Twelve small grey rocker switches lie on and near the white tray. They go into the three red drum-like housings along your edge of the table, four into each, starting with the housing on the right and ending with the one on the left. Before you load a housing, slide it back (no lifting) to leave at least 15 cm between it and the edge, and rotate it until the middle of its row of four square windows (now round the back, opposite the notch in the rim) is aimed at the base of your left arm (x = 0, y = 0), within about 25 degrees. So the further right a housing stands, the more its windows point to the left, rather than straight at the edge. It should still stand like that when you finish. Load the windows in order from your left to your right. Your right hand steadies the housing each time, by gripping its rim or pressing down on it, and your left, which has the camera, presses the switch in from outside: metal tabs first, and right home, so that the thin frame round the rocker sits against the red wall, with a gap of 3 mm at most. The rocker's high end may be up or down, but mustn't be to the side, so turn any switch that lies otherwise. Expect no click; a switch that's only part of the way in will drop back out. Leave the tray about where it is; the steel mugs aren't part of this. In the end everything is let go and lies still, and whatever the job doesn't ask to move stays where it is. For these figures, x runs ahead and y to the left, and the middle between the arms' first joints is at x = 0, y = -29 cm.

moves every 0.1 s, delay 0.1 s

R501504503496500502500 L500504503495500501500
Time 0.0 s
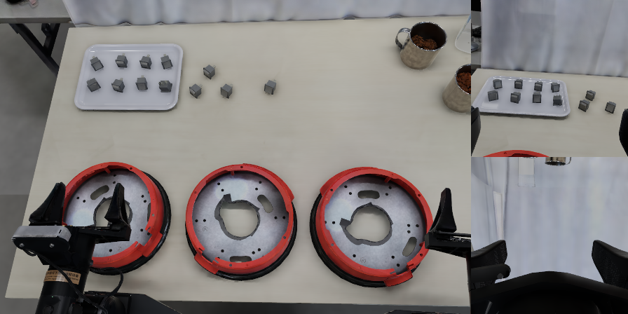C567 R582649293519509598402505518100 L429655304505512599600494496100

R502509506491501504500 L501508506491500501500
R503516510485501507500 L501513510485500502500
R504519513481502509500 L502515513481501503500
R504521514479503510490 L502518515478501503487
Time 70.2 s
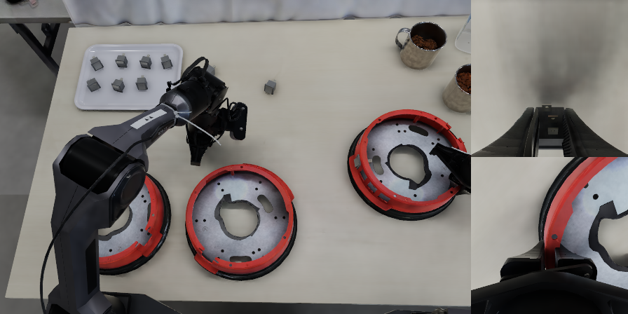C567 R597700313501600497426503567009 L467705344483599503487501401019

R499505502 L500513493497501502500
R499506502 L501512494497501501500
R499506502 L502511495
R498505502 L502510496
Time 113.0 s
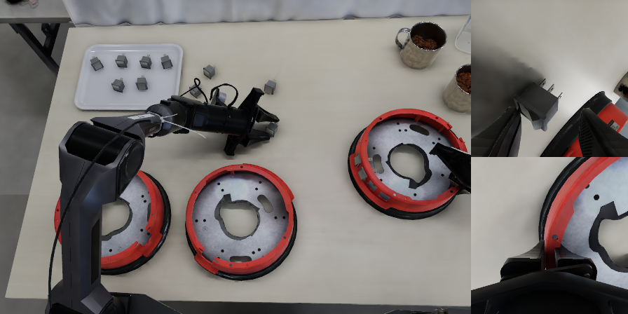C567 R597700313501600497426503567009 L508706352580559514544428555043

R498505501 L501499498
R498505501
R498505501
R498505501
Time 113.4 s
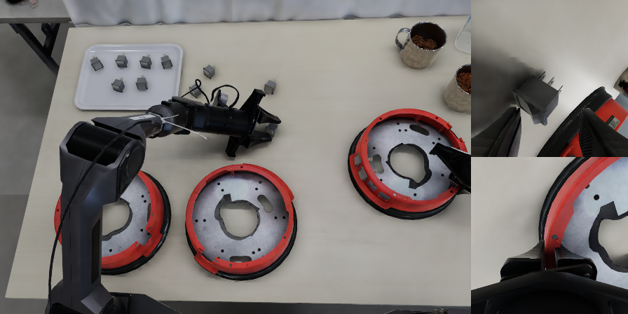C567 R597700313501600497426503567009 L509705352580558513543428555043

R498505501
R498505501
R498505501
R498505501
R498505501
R498505501
R498505501
R498505501
R498505501
R498505501
R498505501 L496500499
R498505501 L492499499
R498505501 L486497498
R498505501 L481493499
R498505501 L481483499503502501500
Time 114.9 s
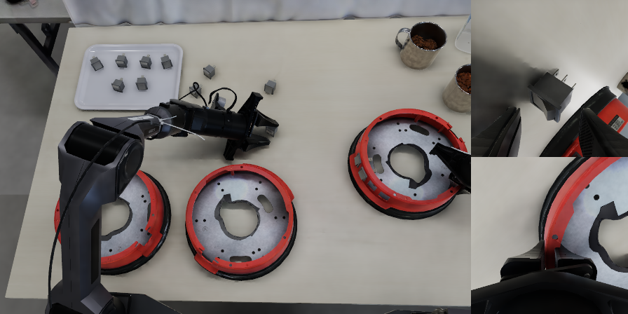C567 R597700313501600497426503567009 L506706350580559512543430557043

R498505501 L484475498504504502500
R498505501 L490476493507509506500
R498505501 L494481488509512510500
R498505501 L497489487512514513500
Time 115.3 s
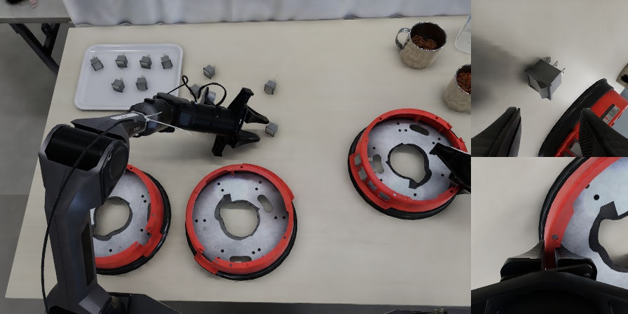C567 R597700313501600497426503567009 L501700349578562510550429550043

R498505501 L500493488513515515500
R498505501 L501496493515515515500
R498505501 L501496497516514515500
R498505501 L500496500517514514500
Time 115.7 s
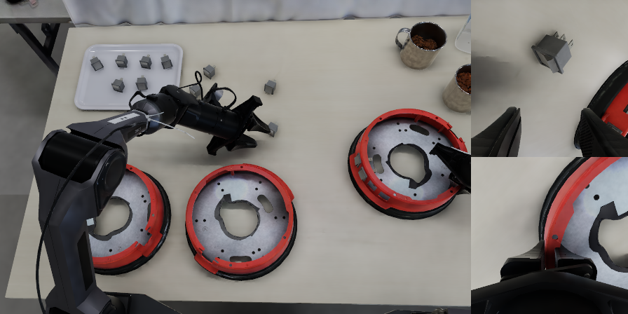C567 R597700313501600497426503567009 L501699344569573504568434532043

R498505501 L500496502517514514500
R498505501 L500497504518514514500
R498505501 L500497505518513513500
R498505501 L500497507518513513500
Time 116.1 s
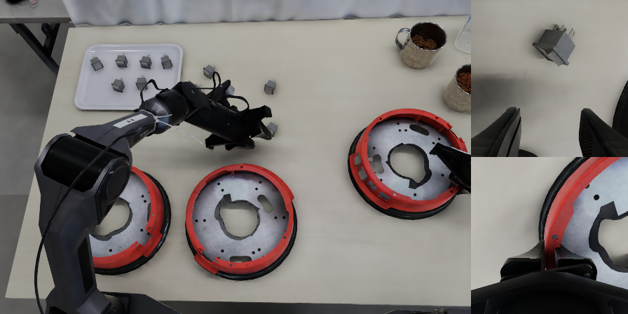C567 R597700313501600497426503567009 L501700342557582504581442509043

R498505501 L500497508519513513500
R498505501 L500496509519513513500
R498505501 L501496510519513512500
R498505501 L503495511519513512500
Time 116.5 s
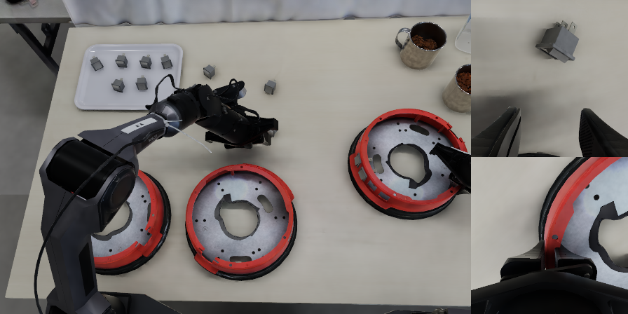C567 R597700313501600497426503567009 L500702342546589509589456487043

R498505501 L504495512520514511500
R498505501 L505493513520514511500
R498505501 L506493514520514510500
R498505501 L508492514520514509500
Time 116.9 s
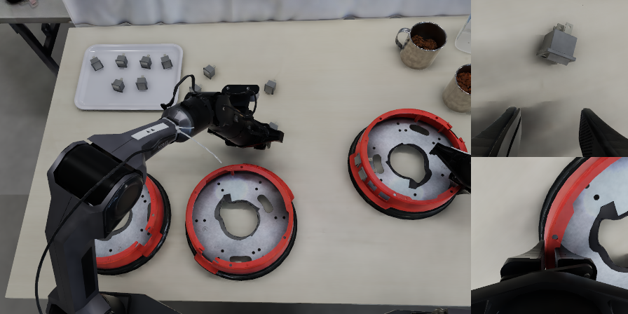C567 R597700313501600497426503567009 L500703343535592516590472466043

R498505501 L510491514520515509500
R498505501 L512491513519515508500
R498505501 L513490513518514507500
R498505501 L512491511514511504500
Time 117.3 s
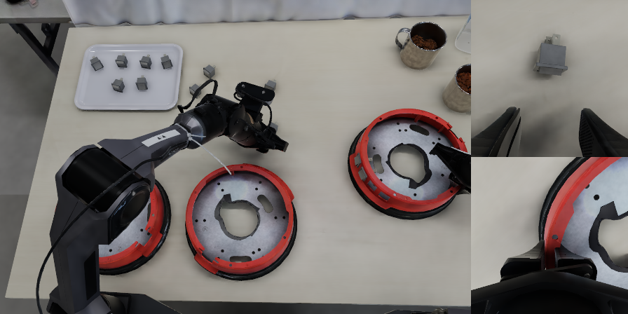C567 R597700313501600497426503567009 L502703345528592526584490447043

R498505501 L511492510512509503500
R498505501 L511493510511509502500
R498505501 L510493509509506501500
R498505501 L509494508507504499500
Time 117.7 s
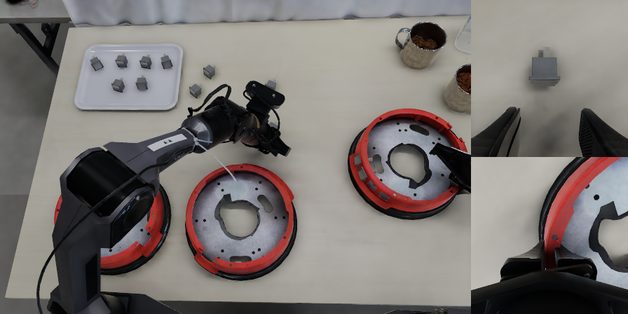C567 R597700313501600497426503567009 L503702346526591531579498439043

R498505501 L508495506505502499500
R498505501 L507496506504501498500
R498505501 L506496505503501498500
R498505501 L506496505503501498500
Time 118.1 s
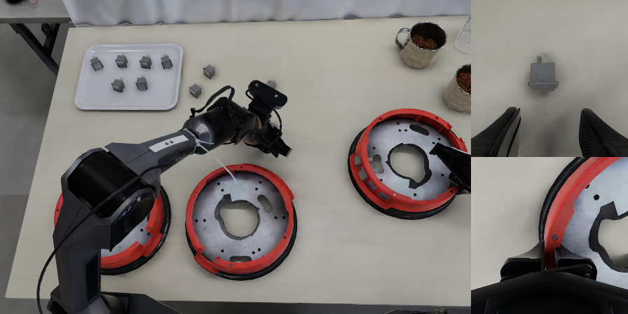C567 R597700313501600497426503567009 L504702347526591533579499438043

R498505501 L505497504503501499500
R498505501 L504498503
R498505501 L502499502
R498505501
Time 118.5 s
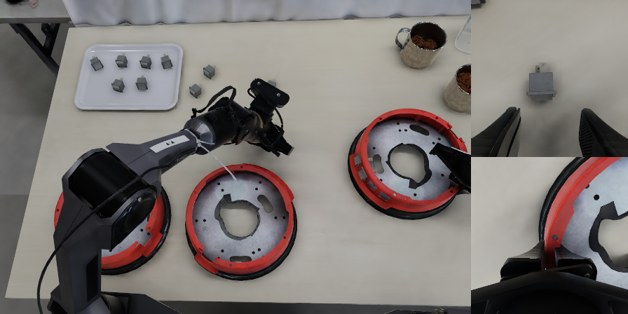C567 R597700313501600497426503567009 L505701348528590535578500438043

R498505501
R498505501
R498505501
R498505501 L499507503500497500500
R498505501 L498513506501495500500
R498505501 L498515507501494500500
R498505501 L499514505501496500500
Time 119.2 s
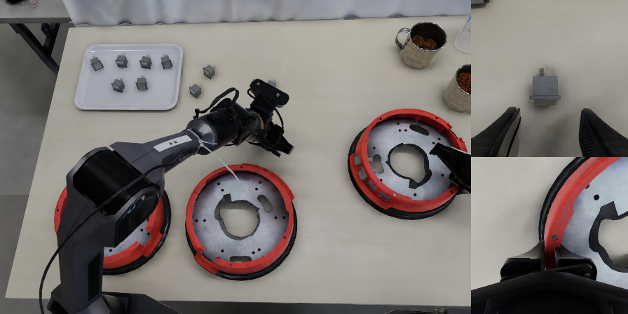C567 R597700313501600497426503567009 L505704350526589537581501441043

R498505501 L500512503
R498505501 L501510502
R498505501 L501510502
R498505501 L501507502
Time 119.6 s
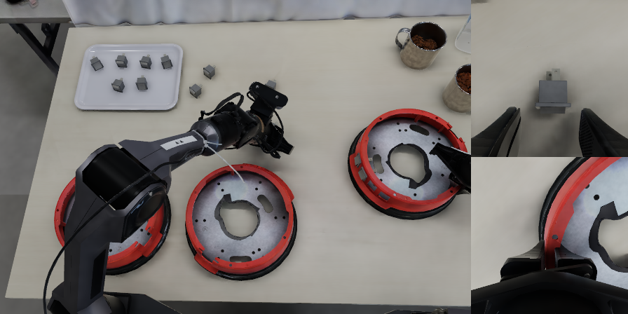C567 R597700313501600497426503567009 L505708351525589538582501442043

R498505501 L500506501500500500494
R498505501 L500506501500500500494
R498505501 L500506501
R498505501 L499505500
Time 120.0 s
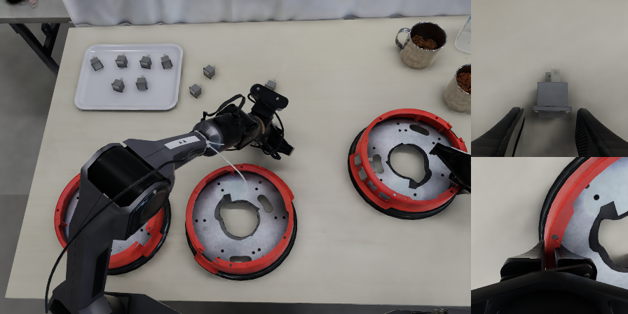C567 R597700313501600497426503567009 L505710351525589537582501442038

R498505501 L499502500
R498505501
R498505501
R498505501
R498505501
R498505501
R498505501
R498505501
R498505501
R498505501
R498505501
R498505501
R498505501 L499501500500500500494
R498505501 L499500500500500500494
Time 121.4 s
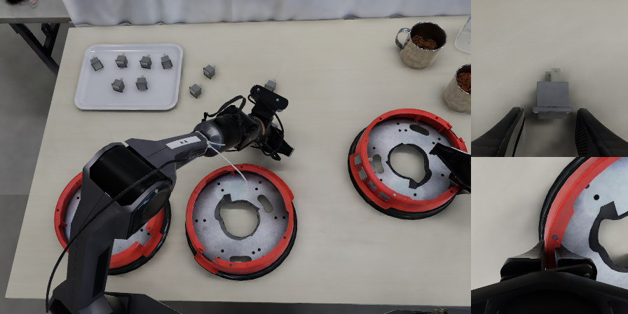C567 R597700313501600497426503567009 L505710351525589537582501442035

R498505501 L500500500500500500488
R498505501 L500500501500500500488
R498505501 L500499501500500500488
R498505501 L500499501500500500488
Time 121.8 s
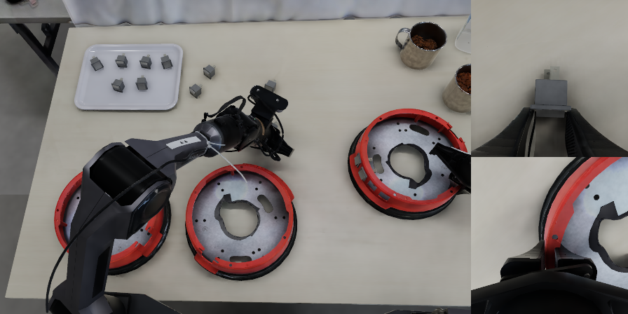C567 R597700313501600497426503567009 L505710351525589537582501442024

R498505501 L501500500500500500494
R498505501 L501500500500500500494
R498505501 L500495500500500500494
R498505501 L500490501500500500504
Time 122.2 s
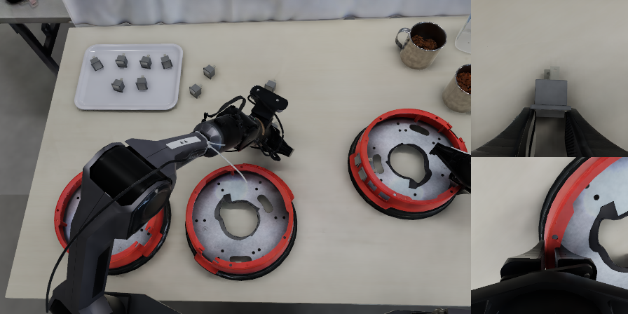C567 R597700313501600497426503567009 L505710351525589537582501442023

R498505501 L505482497
R498505501 L510472494500501500500
R498505501 L521470486500503499500
R498505501 L530473478500504499500
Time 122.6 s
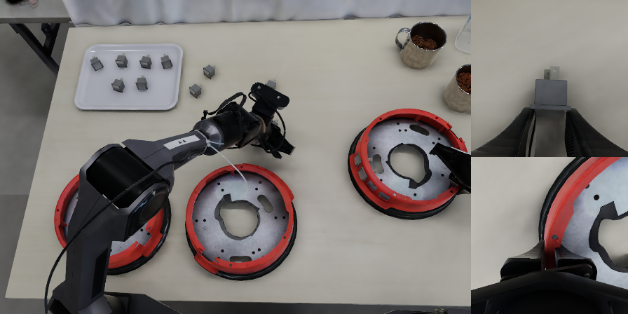C567 R597700313501600497426503567009 L506705350525590537581502442023

R498505501 L534478473500505499500
R498505501 L534482469500504499500
R498505501 L533482469500505499500
R498505501 L532483470500504499500
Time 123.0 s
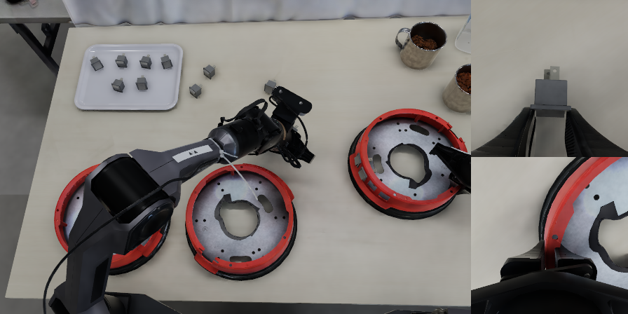C567 R597700313501600497426503567009 L518701341527590535578501437023

R498505501 L532483469500504499500
R498505501 L531484467500504499500
R498505501 L529485467501504500500
R498505501 L528486466501504500500
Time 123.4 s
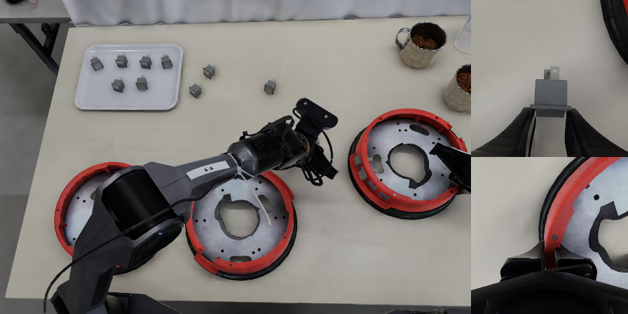C567 R597700313501600497426503567009 L528697332529590533575500434023

R498505501 L527486465501504499500
R498505501 L526487465501504499500
R498505501 L525488464501504499500
R498505501 L525488463501504499500
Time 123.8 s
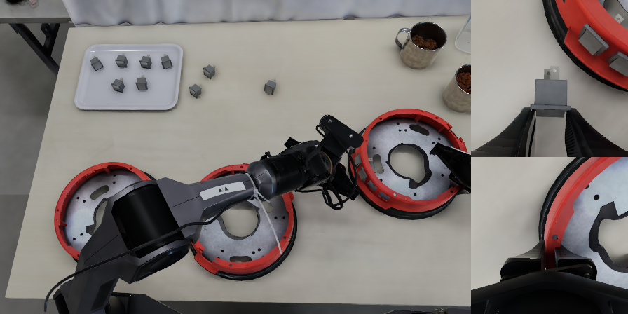C567 R597700313501600497426503567009 L537694321531589533571501430023

R498505501 L523490465500503499500
R498505501 L516493474
R498505501 L512502481500501500500
R498505501 L509509486
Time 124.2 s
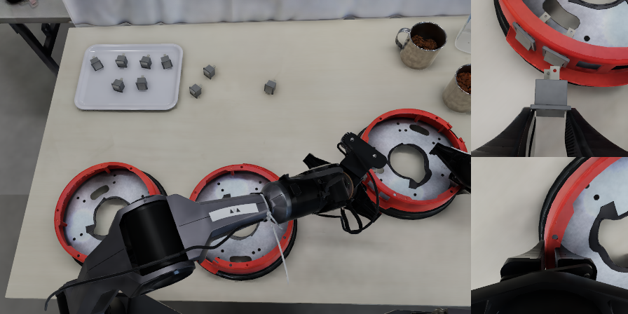C567 R597700313501600497426503567009 L544692312534588532569500428023

R498505501 L509513487501501501500
R498505501 L509512488
R498505501 L509509489
R498505501 L508506491
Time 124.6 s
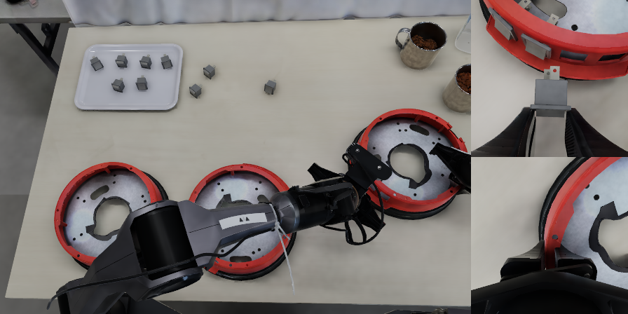C567 R597700313501600497426503567009 L545696309532589533569501428023

R498505501 L508505495
R498505501 L509505499
R498505501 L509504500
R498505501 L508502501
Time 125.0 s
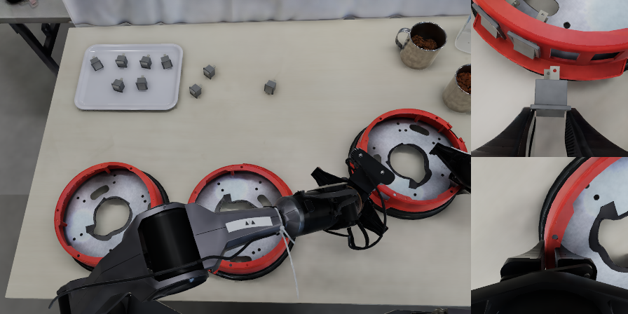C567 R597700313501600497426503567009 L547698308533589533569501428023

R498505501 L508500502
R498505501 L506499501
R498505501 L503500501
R498505501
